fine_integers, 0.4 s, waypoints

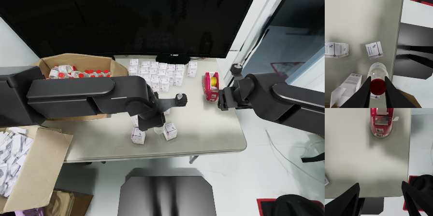R 485 -213 149, 26 1 -97, 7 -100 1, 65. L 410 36 167, 3 -30 -95, -99 -15 1, 21. Base. Camera 220 25 591, 49 0 -87, -1 -100 0
48472,-21331,14853,-31098,-1118,-4041,6539,41001,3562,16706,22136,-18998,3227,2082,0,0,0

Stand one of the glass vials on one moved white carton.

48560,-21229,14892,-30997,-1141,-4068,6702,40695,3540,16275,22081,-18998,3117,1668,0,0,-7
